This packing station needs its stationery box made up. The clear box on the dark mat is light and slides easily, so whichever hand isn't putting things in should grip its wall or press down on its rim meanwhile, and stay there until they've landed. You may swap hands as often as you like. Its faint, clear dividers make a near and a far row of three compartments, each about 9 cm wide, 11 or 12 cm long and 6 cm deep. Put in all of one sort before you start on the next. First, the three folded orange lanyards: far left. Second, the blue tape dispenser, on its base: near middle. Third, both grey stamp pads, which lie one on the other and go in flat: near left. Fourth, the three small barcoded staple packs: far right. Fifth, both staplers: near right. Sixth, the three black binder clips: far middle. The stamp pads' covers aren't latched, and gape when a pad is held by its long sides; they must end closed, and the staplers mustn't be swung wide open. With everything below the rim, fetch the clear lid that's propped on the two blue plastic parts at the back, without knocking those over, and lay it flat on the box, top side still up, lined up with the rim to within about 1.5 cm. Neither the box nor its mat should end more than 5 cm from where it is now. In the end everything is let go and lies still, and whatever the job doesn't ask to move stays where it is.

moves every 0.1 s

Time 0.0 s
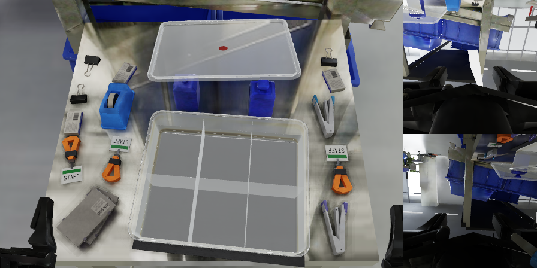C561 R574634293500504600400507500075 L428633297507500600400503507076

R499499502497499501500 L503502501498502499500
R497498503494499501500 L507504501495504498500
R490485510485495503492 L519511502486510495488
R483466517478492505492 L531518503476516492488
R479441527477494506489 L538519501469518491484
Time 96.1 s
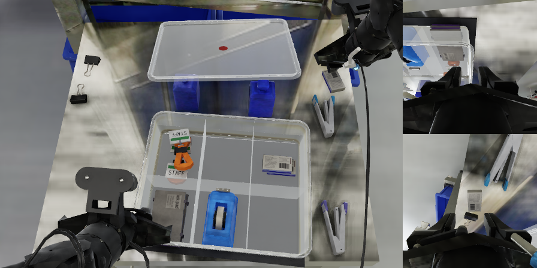C561 R566660374497595530402502482046 L466652298506582557401500510028

R491500511506495505500
R489488510508496505500
R490480508508497505500
R490477507508497505500
R490477507508497505500
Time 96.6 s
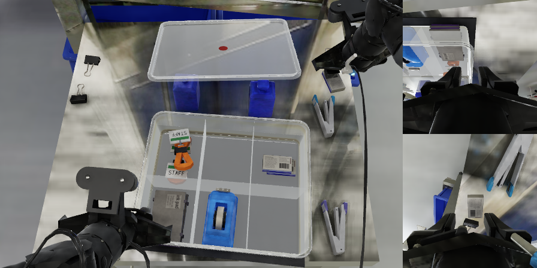C561 R565664375496596529402502480046 L466652298506582557401500510028

R490477507508497505500
R492479506507498504500
R495483504506499503500
R497490502503499501500
R499496501
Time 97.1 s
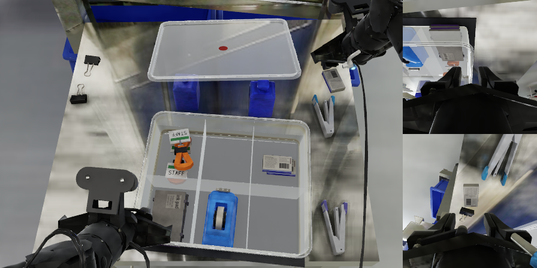C561 R563659377492593535402500478046 L466652298506582557401500510028

hold
hold
R500506500 L500501500
R499511499 L500503500
R499524500 L500510500
R499535500 L500517500
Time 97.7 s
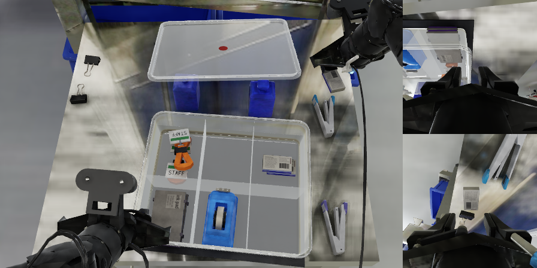C561 R563663377492593536402500478046 L465654298505582557401499510028

R499535501 L502520501
R499534501 L503519501
R499524501 L503512501
R500515501 L502507500
R499509500 L501503500
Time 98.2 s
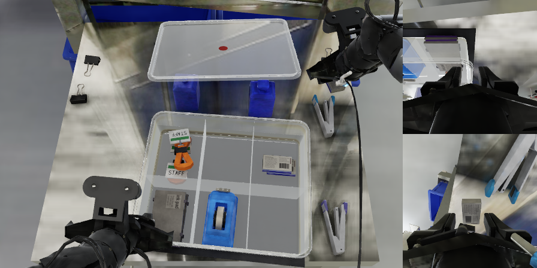C561 R563671377492593536402500478046 L466660298506582557401499511028

R499507500
R500507499
R499507499
R500506499
R499504499
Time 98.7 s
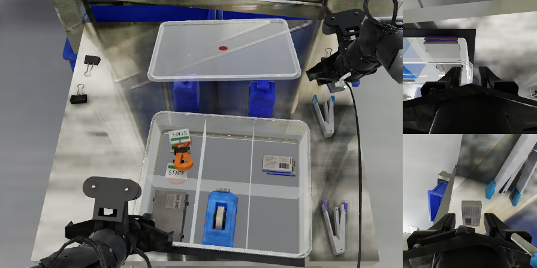C561 R563672377492593536402500478046 L466660298506582557401500510028

R500502499 L501500500500500500484
L501500500500500500484
R500500500500500501471 L500499500500500500480
R499500500500500501471 L501499500500500500487
R500499500500500500484
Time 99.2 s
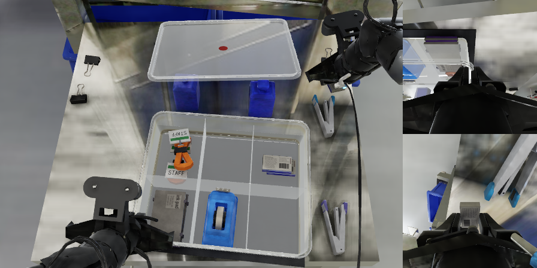C561 R563673377492593535402499478029 L466660298506582557401500510003

R501500500500500500489
R501500500500500500489
R501500500500500500489
R501491500
R501483500
R499461497
R497440494
R486440477501502500490
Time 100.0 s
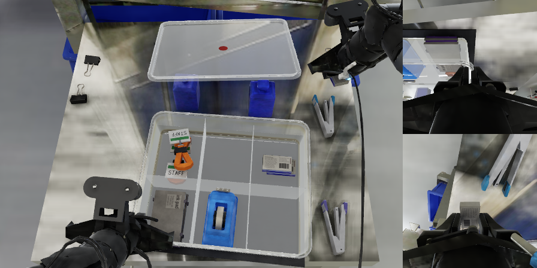C561 R563666376491594534403499478029 L466660298506582557401500511003

R474450460
R461473443500502500490
R454491434499502500490
R453499433
R454500435501503501490
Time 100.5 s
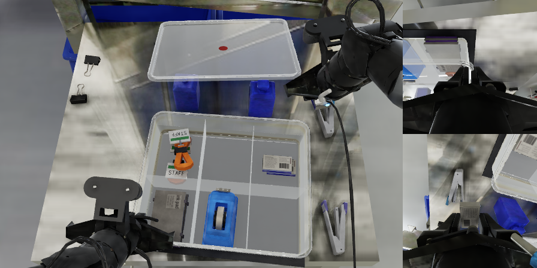C561 R546653351492594534402498481029 L466660298506582557401499511003

R455500436501503501490
R456501436501503500490
R463502445501503499490
R470504455
R484505475
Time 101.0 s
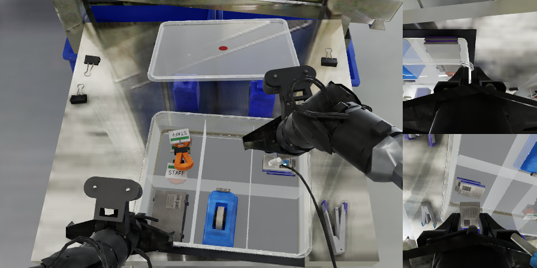C561 R529652329492593535401497485029 L466660298506582557401499511003

R494506490
R500506499
R501506501
R501505502
R501505502
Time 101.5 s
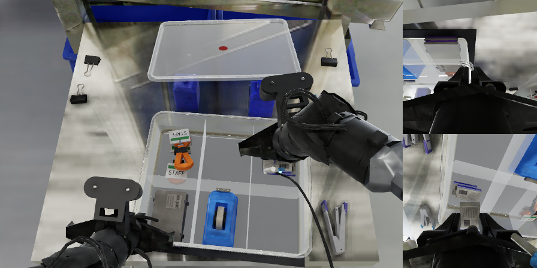C561 R528652326492593536401497486029 L466660298506582557401499511003

R501505501
R501505501
R500505500
R500504500
hold
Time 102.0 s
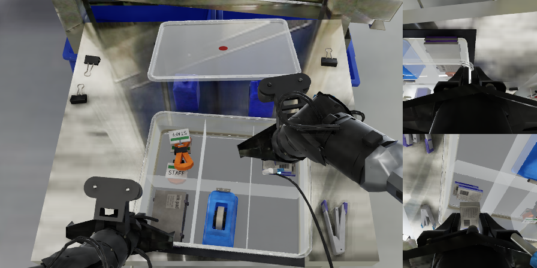C561 R528653327494593536401500485029 L466660298506582557401499511003

hold
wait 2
R500505500499500501490
R500511500
R500523500
R499533500
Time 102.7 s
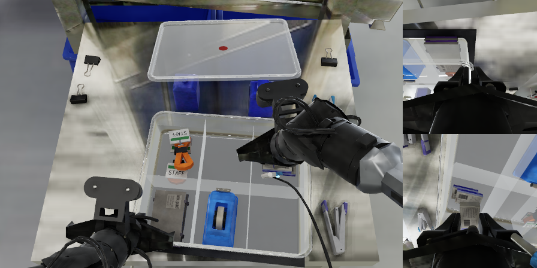C561 R528658326494593535401499484029 L466660298506582557401499511003

R500531501
R500524501
R501512502
R501505502
hold
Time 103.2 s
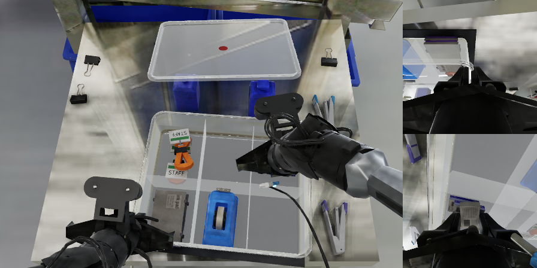C561 R527666326493593535401499484029 L466660298506582557401499511003

hold
hold
hold
hold
R502491500500501500514
R501483500500501500506
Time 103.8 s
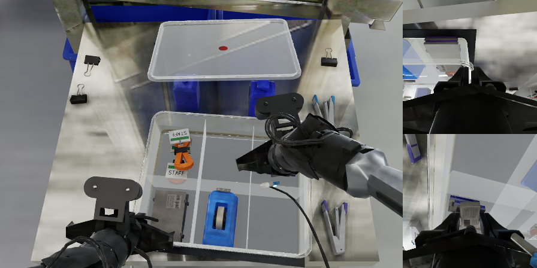C561 R528666326494593535401499485035 L466660298506582557401499511003

R501466499
R500449499
R499457499
R500473498
R504488491
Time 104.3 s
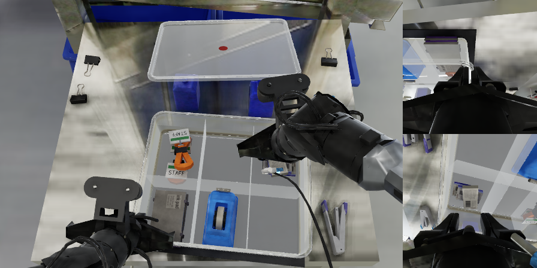C561 R528654327494593536401499486035 L466660298506582557401499511003

R508493486499501502500
R522495467499503504500
R535498450498505506500
R543500440498507508500
R544500437498508510500
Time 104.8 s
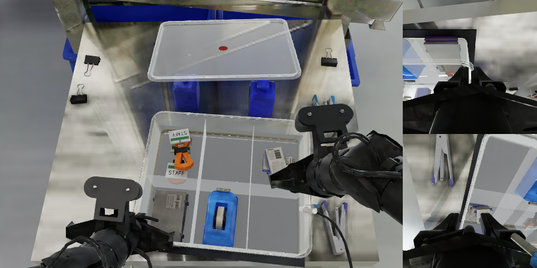C561 R540652309491593535401494491035 L466660298506582557401499511003

R540501442499507509511
R536502447499506508511
R523510464498503505505
R512518478497501503500
R502531491497500501500
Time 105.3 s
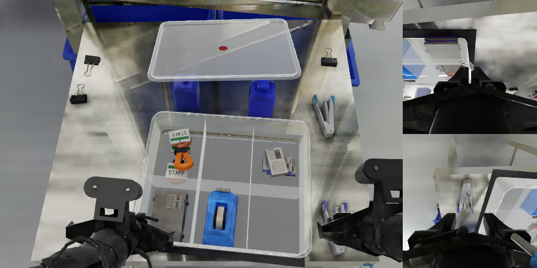C561 R552654292485592537401485498045 L466660298506582557401499511003

R497540498
R495532502
R496522503
R496512502
R497508501
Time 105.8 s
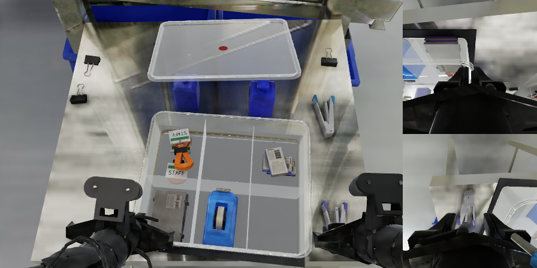C561 R552662292484591538401484498045 L466660298506582557401499511003

R498506501
R498507500497500499500
R498507500497500499500
R498506500
R498504500
R498502500
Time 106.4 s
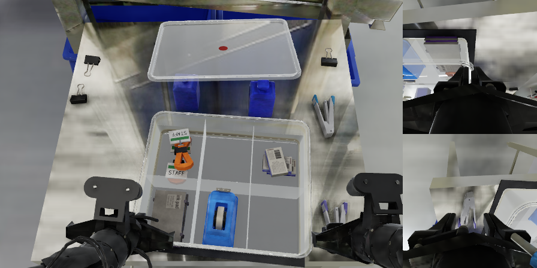C561 R552664292485592536401485498045 L466660298506582557401499511003

R498500500
hold
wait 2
R499505501
R499510501
R500518501
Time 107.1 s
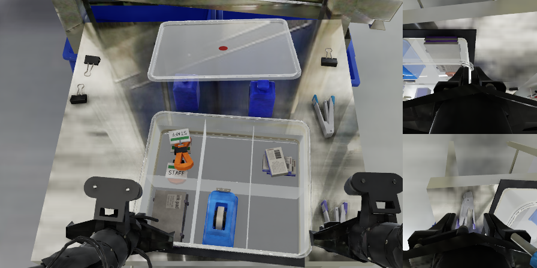C561 R551665292485592537401484499045 L466660298506582557401499511003

R501524499
R502520499
R502513499
R502507499
R502504498
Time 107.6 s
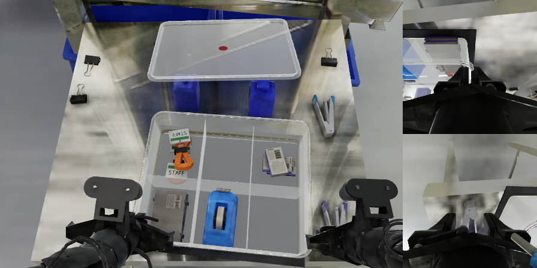C561 R551671292484592537401484499045 L466660298506582557401499511003

R502503498
R502503497
R502503497
R503503497
R502502498
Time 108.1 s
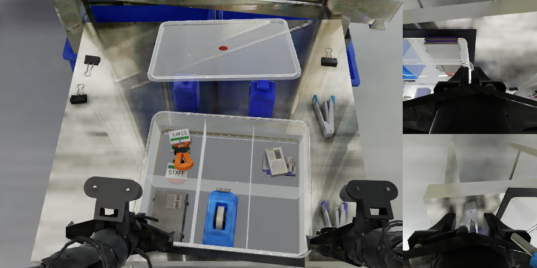C561 R551672292485592536401484499045 L466660298506582557401499511003

hold
R500500500500500500464
R500499500500500500464
R500500500500500500479
R501500499500500500492
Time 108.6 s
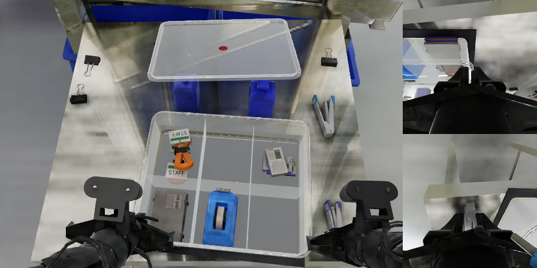C561 R551672292485592536401484499017 L466660298506582557401499511003

R501500499500500500492
R501500499500500500492
R500491499
R500482499
R500460499
R498440502
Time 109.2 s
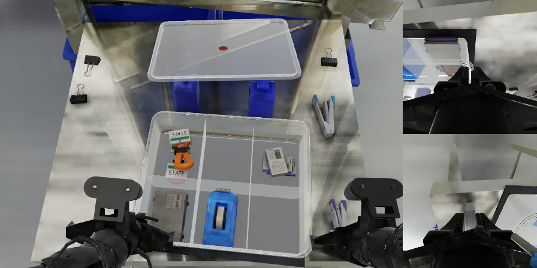C561 R552668291486592535401486499017 L466660298506582557401499511003

R495438501
R493444499
R473466498496500497490
R453482498494502495490
R438491500493504492490
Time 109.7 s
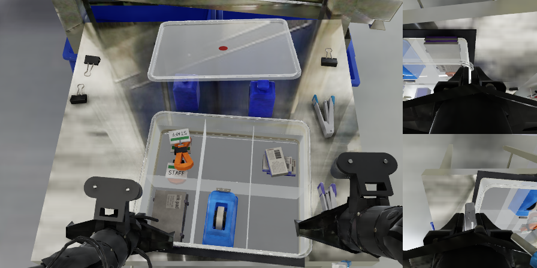C561 R541649291488594532401488498017 L466660298506582557401499511003

R433496502492505490490
R450497502495504491490
R469496502497503494490
R490496501499502496490
R499495501501501497490
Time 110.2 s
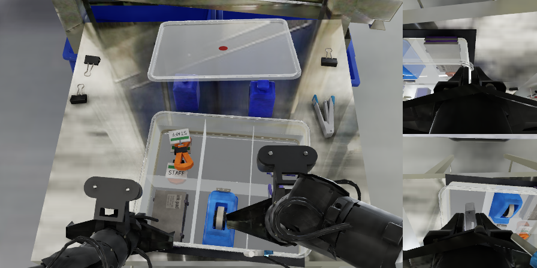C561 R524651292497597524400497502017 L466660298506582557401499511003

R503494501
R504493502
R505493502
R505493502
R504494502
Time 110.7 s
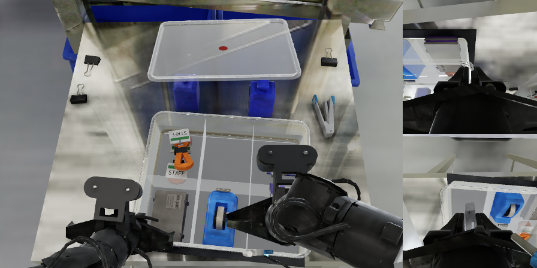C561 R524650292499597525400498502017 L466660298506582557401499511003

R502496501
R501497501
R500498500
R500498500
hold
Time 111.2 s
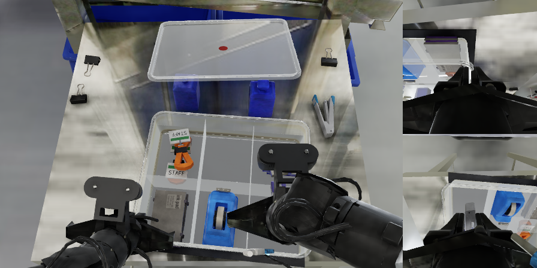C561 R524650293500597525400499502017 L466660298506582557401499511003

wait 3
R500504500
R500509500
R500521501
R500532501
R499539500
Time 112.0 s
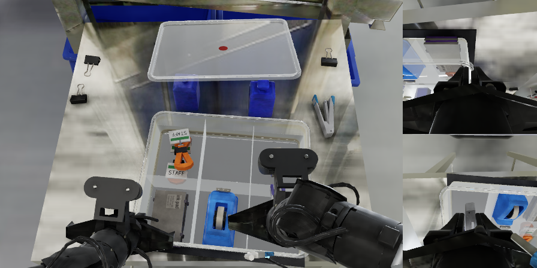C561 R525653293499597526400498502017 L466660298506582557401499511003

R499542500
R499539500
R499536500
R499526500
R500518499
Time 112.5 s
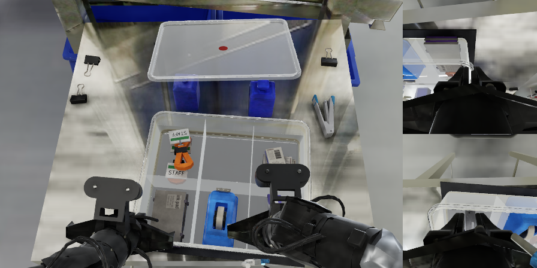C561 R524666293499596527400498503017 L466660298506582557401499511003

R501511499
R502509498
R502508498
R502508498
R502508497
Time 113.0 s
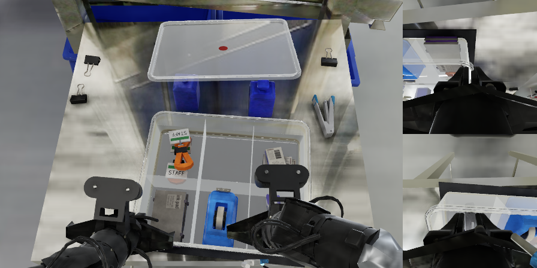C561 R524667294499596527400498502017 L466660298506582557401499511003

R502508497
R502506498
R501503499
hold
hold
hold
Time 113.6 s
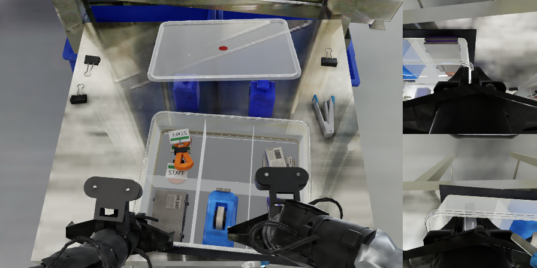C561 R525668293499597526400499502017 L466660298506582557401499511003

R501492499500501500514
R501482499500501500512
R501461499500501500507
R500442499
R500449498
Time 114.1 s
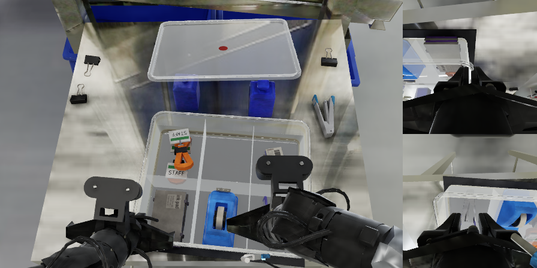C561 R524660294499596527400499503028 L466660298506582557401499511003

R502465497
R508483508498499500500
R512490520
R522493543498498501500
R529494560497498502500
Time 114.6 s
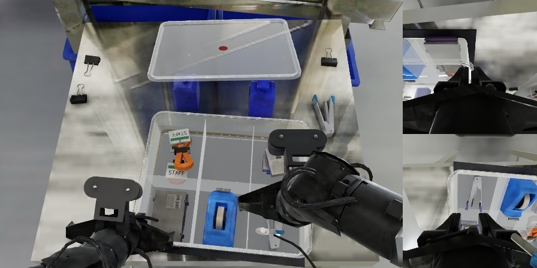C561 R530652301500597524400499503028 L466660298506582557401499511003

R533495570497497503500
R533495574497496504500
R532494574498495504517
R532493574498496504517
R532492571500496504508
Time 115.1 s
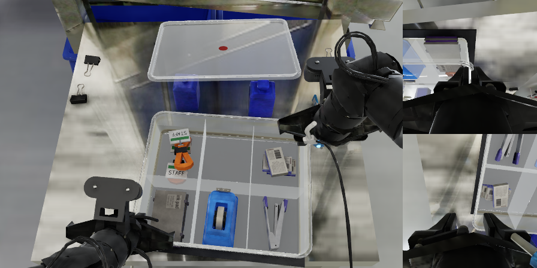C561 R545652329497598519400497499044 L466660298506582557401499511003

R532490569501497505500
R524490553503497505500
R517490539504498505500
R506502520501498505500
R500513509497499504500
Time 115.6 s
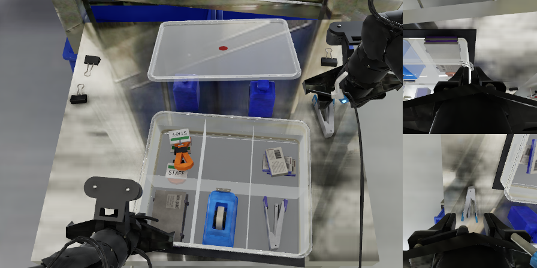C561 R557656349494598518400495496045 L466660298506582557401499511003

R496510504497500503500
R495501504499501503500
R495490504502501504500
R495484503503501504500
R495483502504501504500
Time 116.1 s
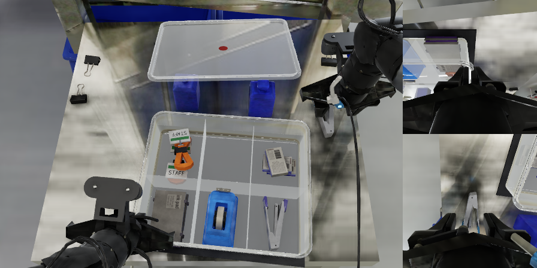C561 R557663350495599511400495496045 L466660298506582557401499511003

R495483502504501504500
R495483502504501504500
R495483502504501504500
R496484502503501503500
R498488502503501502500
R499493502
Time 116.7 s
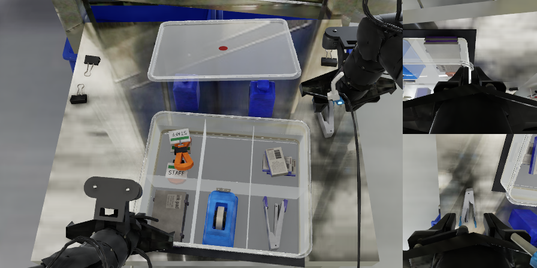C561 R556660350492599514400493496045 L466660298506582557401499511003

R500497500
hold
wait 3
R500505500498500502500
R500511500497499503500
R500524499494499503500
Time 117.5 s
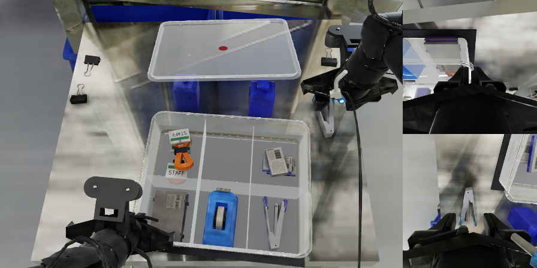C561 R556660350490599514401490497045 L466660298506582557401499511003

R500537499491498502500
R499539499492499501500
R499534500495499500500
R499522501
R499515499
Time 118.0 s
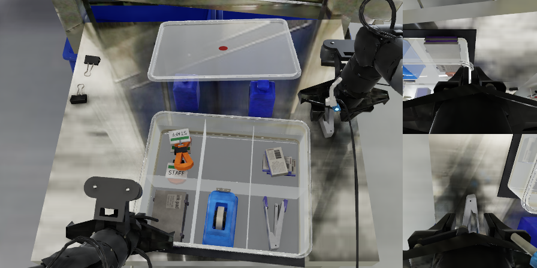C561 R556670351489599508401489498045 L466660298506582557401499511003

R499511497
R499509496
R499509496
R499509496
R499508497
